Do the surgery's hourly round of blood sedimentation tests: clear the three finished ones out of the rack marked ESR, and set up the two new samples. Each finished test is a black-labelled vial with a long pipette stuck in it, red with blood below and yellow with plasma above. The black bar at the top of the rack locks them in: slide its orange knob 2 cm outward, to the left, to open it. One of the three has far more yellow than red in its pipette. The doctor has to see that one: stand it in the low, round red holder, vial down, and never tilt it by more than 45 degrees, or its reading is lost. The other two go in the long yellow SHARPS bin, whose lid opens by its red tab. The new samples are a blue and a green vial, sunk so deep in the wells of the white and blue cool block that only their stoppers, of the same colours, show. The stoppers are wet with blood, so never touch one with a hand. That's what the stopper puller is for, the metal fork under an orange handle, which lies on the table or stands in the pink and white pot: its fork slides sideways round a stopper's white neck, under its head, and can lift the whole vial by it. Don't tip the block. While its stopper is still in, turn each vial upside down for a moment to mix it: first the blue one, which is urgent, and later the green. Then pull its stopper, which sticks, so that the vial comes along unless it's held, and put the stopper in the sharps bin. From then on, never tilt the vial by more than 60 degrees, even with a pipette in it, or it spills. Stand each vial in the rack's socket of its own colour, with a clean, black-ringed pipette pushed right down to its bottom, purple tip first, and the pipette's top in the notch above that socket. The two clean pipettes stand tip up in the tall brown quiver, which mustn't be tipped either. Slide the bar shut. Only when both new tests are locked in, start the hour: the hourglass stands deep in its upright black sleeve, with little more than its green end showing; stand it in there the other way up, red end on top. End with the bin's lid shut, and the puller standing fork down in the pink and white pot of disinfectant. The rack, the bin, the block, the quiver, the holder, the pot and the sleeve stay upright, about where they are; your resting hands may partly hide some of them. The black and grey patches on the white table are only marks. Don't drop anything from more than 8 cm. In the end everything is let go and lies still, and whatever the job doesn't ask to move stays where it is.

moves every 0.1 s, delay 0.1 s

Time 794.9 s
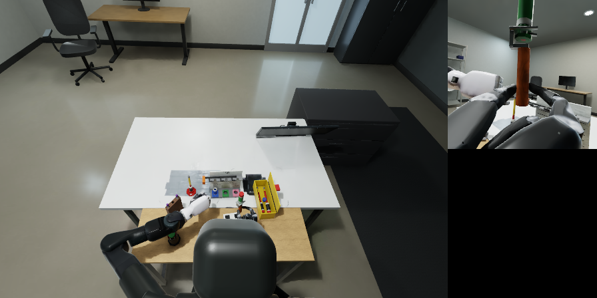C548 R517725359433459563571492570015e564776272 L471744384494557582600501506034e393723318

R499499498
R499499499
hold
hold
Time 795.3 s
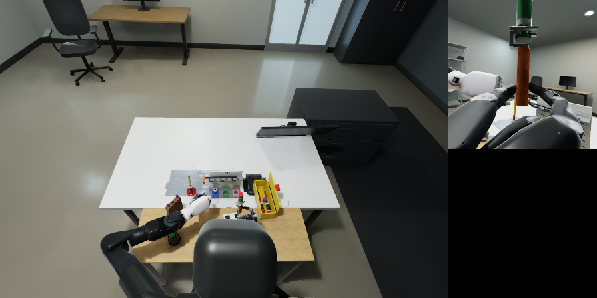C548 R517725359433459562570492571015e565775272 L471744384494557582600501506034e393723318

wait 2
R500499500506500493490
R499498501511500487490
R500501502513500484490
R500501503513500484490
R500501502513499484490
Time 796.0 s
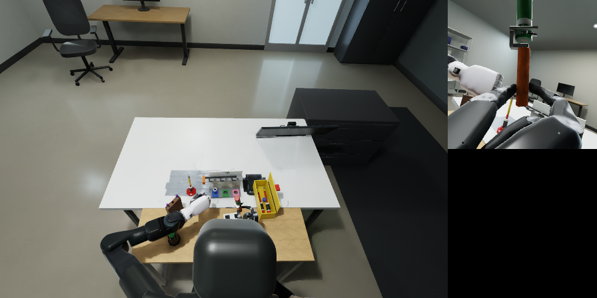C548 R517724358427462556568468566015e571774275 L471744384494557582600501506034e393723318

R500500502513499484490
R501500503514500483490
R500499503514500484490
R500499503513500484490e519490514
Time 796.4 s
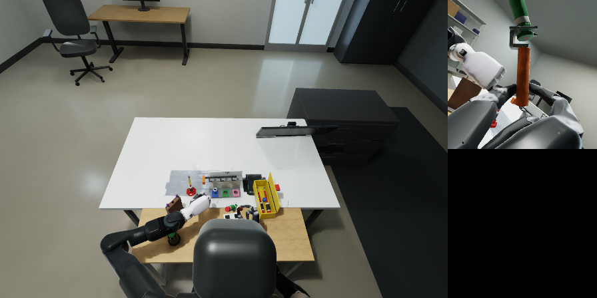C548 R516724359419469550558443559015e579771280 L471744384494557582600501506034e393723318

R500499503513500484490
R500498503513500484490 Le500495503
R501497504514500484490 Le500495503
R501496504514500485490
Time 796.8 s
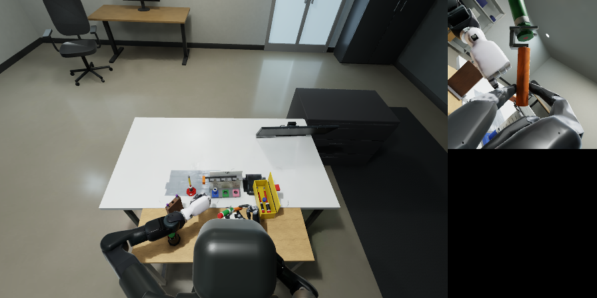C548 R515724358413479544543423547015e586767285 L471744384495557582600501506034e393722318

R501495504514500485490
R501495504514500485490
R501494504514501485490
R501494505514501484490e523475524
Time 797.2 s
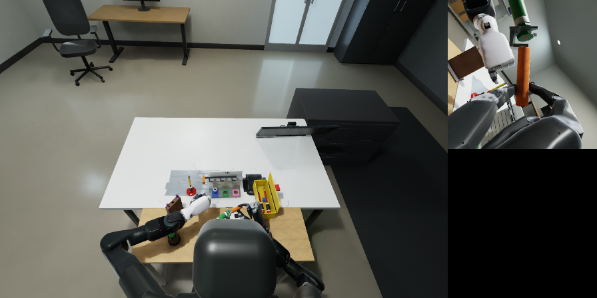C548 R514723359410490542525409532015e593761292 L471744384495557582600501506035e393722318

R501493505514500484490e524472525
R502491505515500484490
R502490506515501485490
R501491505515501485490
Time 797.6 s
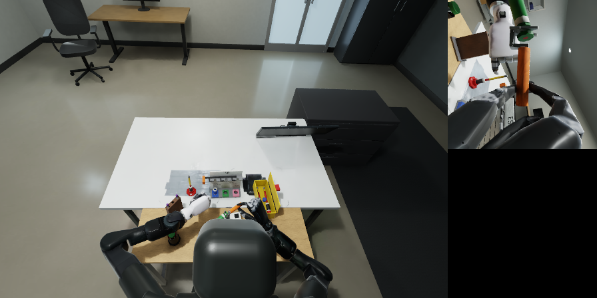C548 R514721361409502542505401514015e600752299 L471744384495557582600501506035e393722318

R500491504514500485490e519468522
R500491505514500485490e519465523
R501490505515500484490
R501487505516501485490
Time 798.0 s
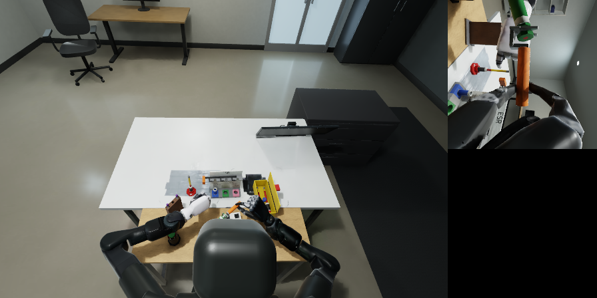C548 R513720361410514542483401497015e606742306 L471744384495557582600501506035e393722318

R500488505515501485490
R500488505514500486490e512463518
R499488504515500486490e512460518
R500486504516500485490
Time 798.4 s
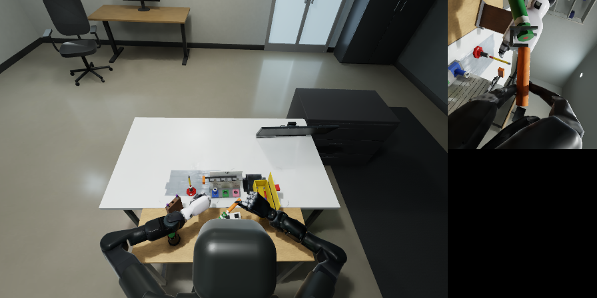C548 R513719363415526546462409481015e610732311 L471744384495557582600501506035e393722318

R500484504516500485490
R499485504515500485490
R498486503515500485490
R498486503515499485490e505460512
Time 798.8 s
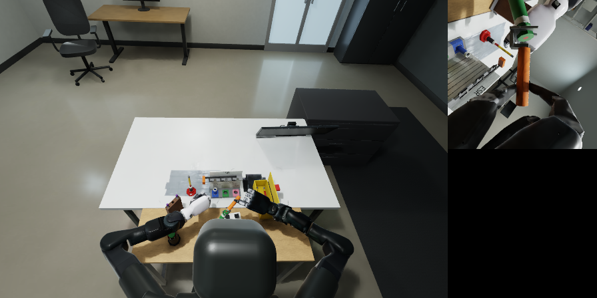C548 R512715364421534552445425465015e612719316 L471744384495557582600501506035e393722318

R499486503515499486490e504458512
R499485504515500487490 L510493491500506500500
R499485504513500488490 L520486482500512500500
R499488503510500491490 L521483481501514500500
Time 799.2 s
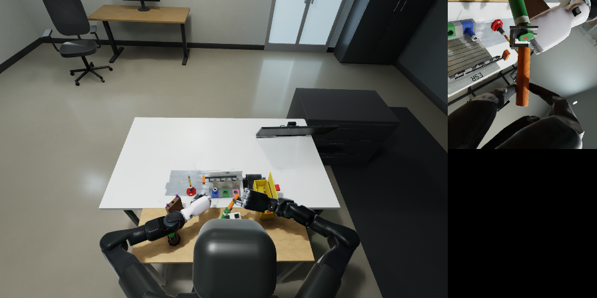C548 R511712365428539557432443453015e613708319 L475741381501557582600499499035e392720318

R498489502511500490490 L521483481501514500500
R498490502511500489490e499465506 L522483479501515500500
R498489501509499491490e499465505 L519485483501513499500
R499486503512499490490 L519486484501514500500
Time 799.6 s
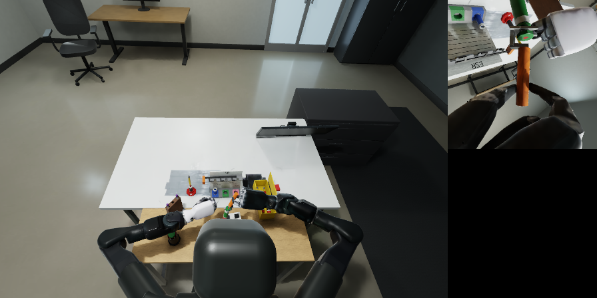C548 R511711366433543561425459448015e613699321 L483735373518556581598498480035e392716320

R498485503514500488490 L522484481500517500500
R498488502510500492490 L515488487501512500500
R498488501510499491490e496468502 L515488489501513500500e503484509
R498490502511500488490e494462502 L519488487501516500500e505483511
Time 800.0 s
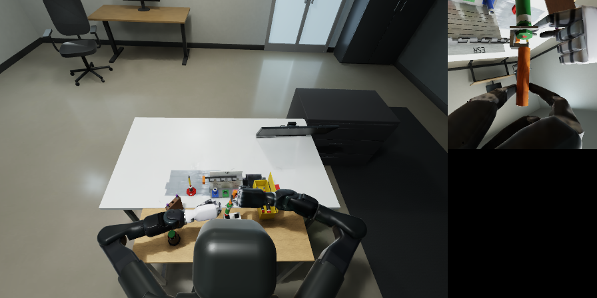C548 R510709367439544566421477443015e611689323 L489731366534556575592497460035e393712322

R498487502510500491490 L514488493502511500500
R497483502512499492490 L513489495501512500500
R497488503512499489490 L515492492500516500500
R497491501509500492490e493470499 L512493496501512500500
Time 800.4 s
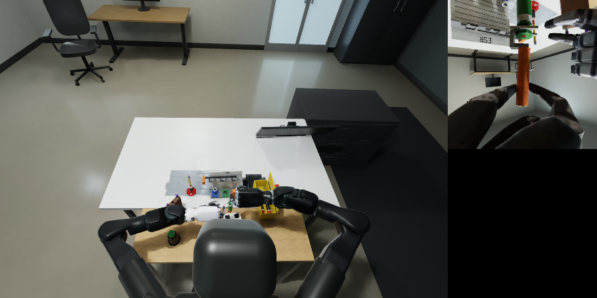C548 R510706368446543572419497441015e609680323 L495726362549555568582497443035e395708325

R497491500505500497490e495475498 L510495498501512500500
R499494499 L511497498501515501500
R500494500 L509498500501511501500e511491511
R500496500 L508499502501511501500
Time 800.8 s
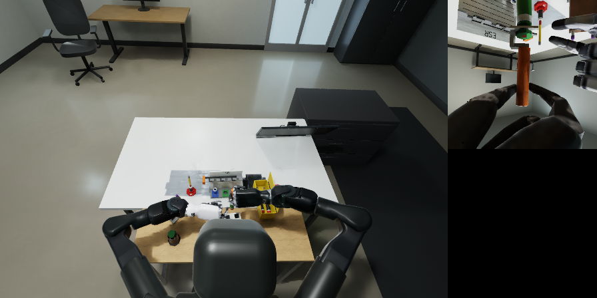C548 R509705368448543574419503441015e608674323 L498725362559555559572497430035e399706329

R501497500e499489498 L508498501501514501500
R501498500e498487497 L508498504501513501500
R500498499 L508499506502513501500
R499497499 L507500506502515501500
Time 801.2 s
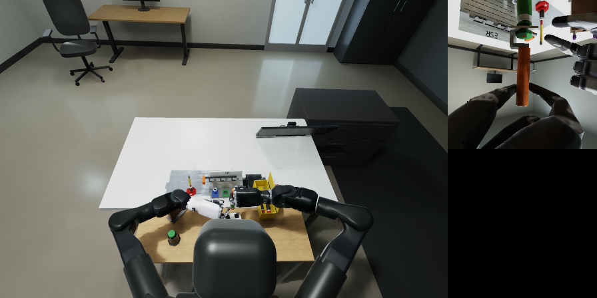C548 R510705369449543574419503442015e608671323 L500724362568555548559498419035e403704333

L506501506501512501500
L505501505501505501500
L503501502
hold
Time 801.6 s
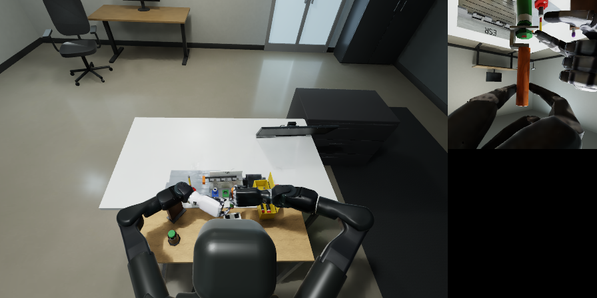C548 R509704368448542574419503442015e607671323 L501724364573555540549499413035e409704336

hold
hold
hold
hold
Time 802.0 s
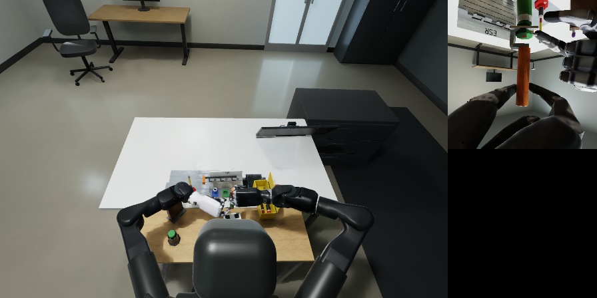C548 R509704368448542574419503442015e607671323 L502725364573555540548500413035e409704337

hold
L505507504500501497500
L510515508500501493500
L515518510499500495500
L516517508
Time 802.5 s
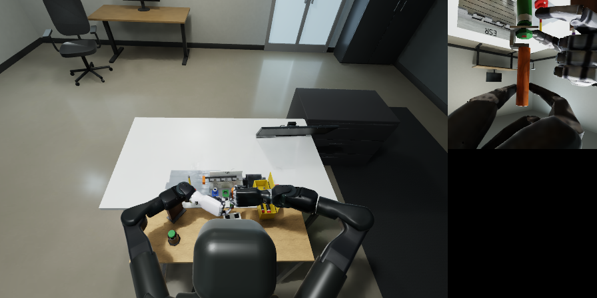C548 R509704368448542574419503442015e607670323 L505729367576551540548498412035e413707338

L513510505
Re498494499 L507504502e507498504
Re498494499 Le502495502
L500500500499500501471
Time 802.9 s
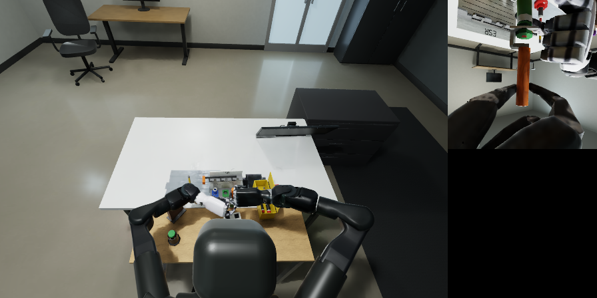C548 R509705368448543574419503442015e607670323 L508731367576551539547497412035e417710339

L499498501499500500471
L499499501500499500490
L499500501500499500493
L499500500499500500493
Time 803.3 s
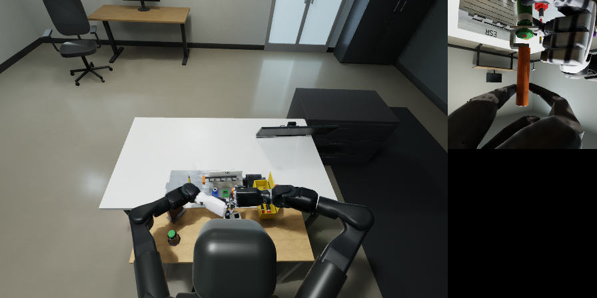C548 R509704368448542574419503442015e607669323 L508731368576551540547498412020e417709340

L499500500499500500493
hold
hold
hold
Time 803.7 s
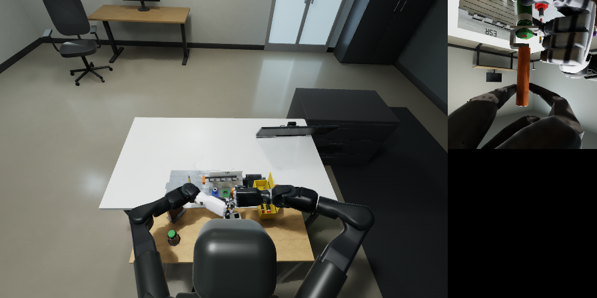C548 R509704368448542574419503442015e607669323 L508731368576551539547497412020e417709340

hold
R499497500 L500501501
R499494500500499501490 L500501502500499500490
R500493501 L500502501
R499491500 L500503501
R499489500 L500504501
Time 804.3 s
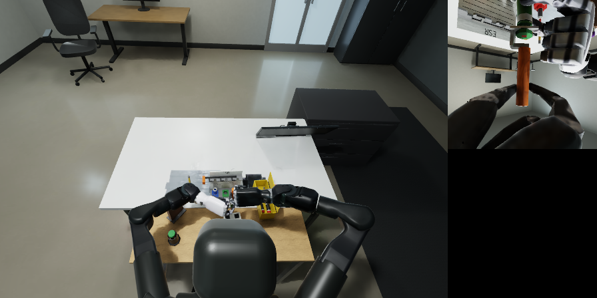C548 R509703368448543574419502441015e607668322 L508730367577550539547497412020e417709339

R499488500 L500505501
R500487501e498487496 L500505501
R502490502e498486496 L500503501
R503492503
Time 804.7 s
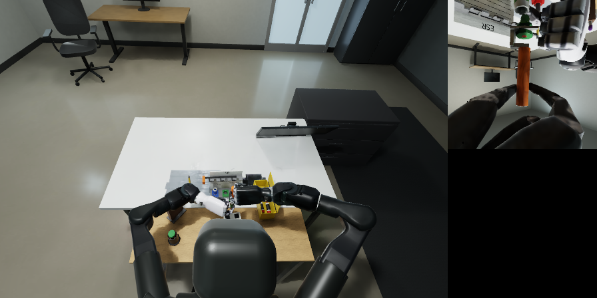C548 R509699368446542573420501440015e606666322 L508731368577551539548497412020e417709339

R501494502
R501498501 Le501496501
Le500496501
R501501501
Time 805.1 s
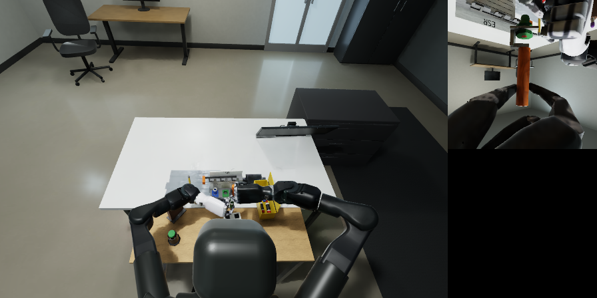C548 R509697369446541574420502440015e606664321 L508734367576553539548497412020e417709339

R501501501 L501496501
L501497501
hold
hold
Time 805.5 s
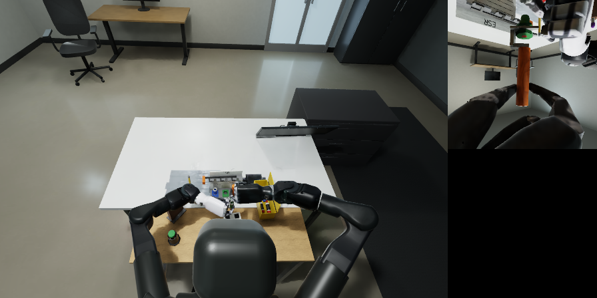C548 R509697369446541574420502440015e606664321 L508732368576552539548497412020e417709340

hold
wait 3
R507500505497501502490
R514499509495501505490
R521498515495502506490
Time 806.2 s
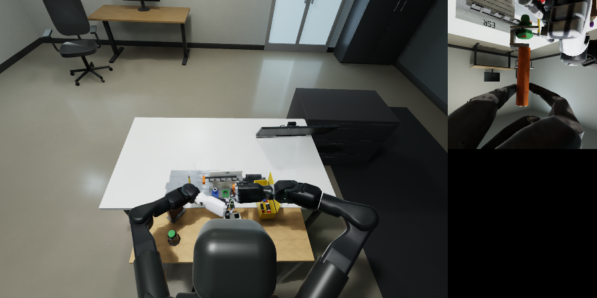C548 R511696370445541572420498440015e607664320 L508732368576552540548497412020e417708340

R525500517494503507490
R529507519496508504490
R533514520499512501490
R533516519500514500490
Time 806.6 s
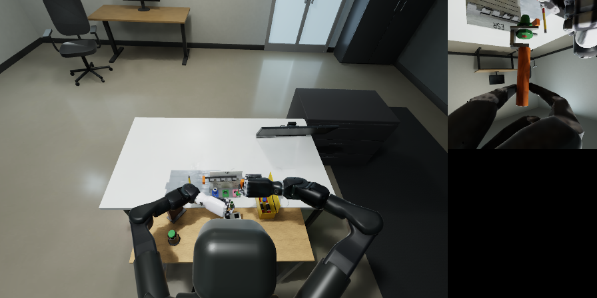C548 R521697376448541575416490447015e612668317 L508732368576552540548497412020e417708340

R532520519500514500490
R531522518500513500490
R531524517500513499490
R530526517500513499490
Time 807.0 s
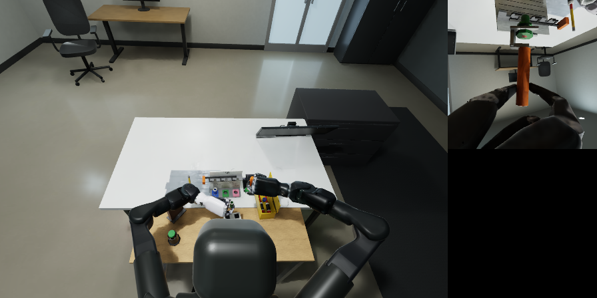C548 R533704383462540583408490462015e616671314 L508732368576552540548497412020e417708340

R528528516499512500490
R527529515499512500490
R519522510499508499490
R518523509499507499490
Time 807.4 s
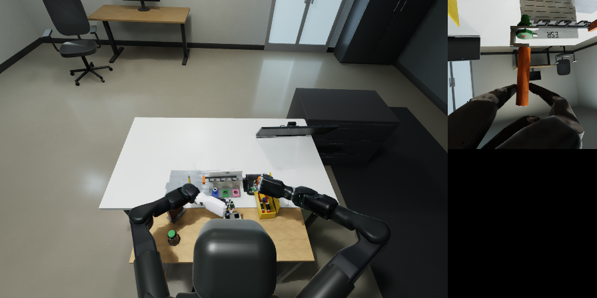C548 R542713388474541587404490476015e619676312 L508732368576552540548497412020e417708340

R520526512500509499490
R524531515500511499490
R516524509499507499490
R515526508499507500490e504521499
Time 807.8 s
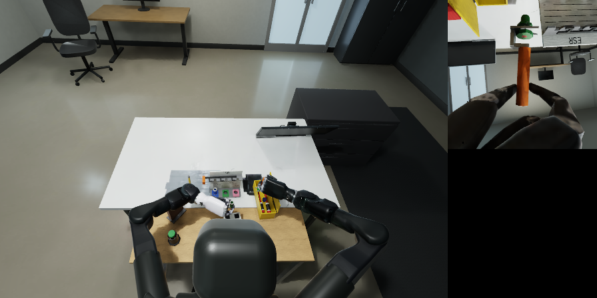C548 R550721392484541590401490487015e620680312 L508732368576552540548497412020e417708340

R517528510500508500490e505527499
R521535512499510500490
R513529506498506500490
R511528506498506500490 L499505503500495500490
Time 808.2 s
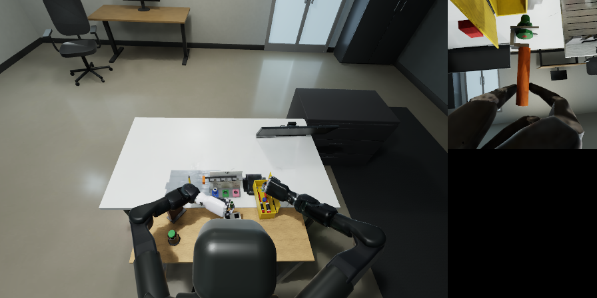C548 R557730395494541591400491497015e622688311 L508732368576552540548497412020e416709339

R514529509499507499490e501528499 L497509507499489500490
R517534511500508499490e501534499 L496512506498488501490
R508539505498506494490 L495516507498486501490
R498539501497504488490 L495518509498484501490
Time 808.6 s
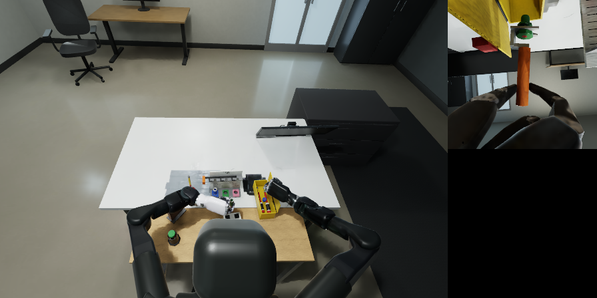C548 R564739400504540592400495507015e621695312 L508735373567552553564496423020e414711338

R486530499499501484490 L495519509498483502490
R479522499500499482490e486511515 L495519510498483502490
R476517499500497481490e484509516 L497518508498483501490
R476515499501498482490 L499519508498483501490
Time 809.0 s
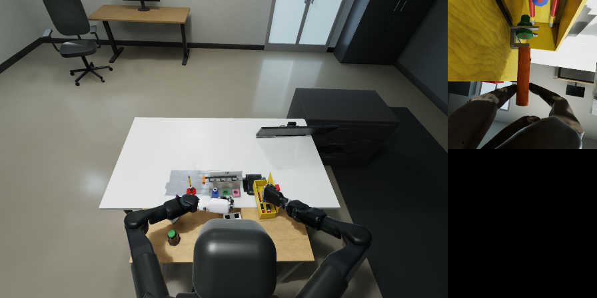C548 R561750399516540590403521508015e617698317 L506741379551553568582496443020e412715336

R478513499501499481490 L499519507498484501490
R476508499501498481490 L500518508498484501490
R476504500501497481490 L500518508498483501490
R476503500501497481490 L501518508498483501490
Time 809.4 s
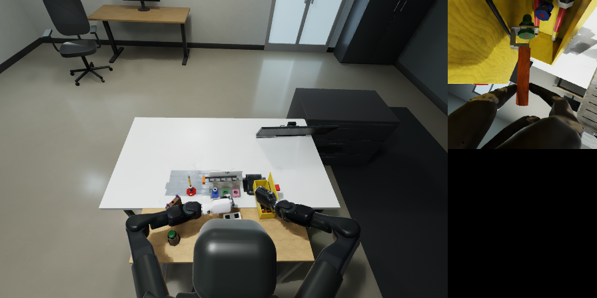C548 R556756399527535590412547508015e610697324 L505747384530556578594496467020e413720334

R476500501501498481490 L501518507498484501490
R476500501501498481490 L501517508498484501490
R475501501501497481490 L501517509498483501490
R476501502502497480490e452479525 L501517510498483501490
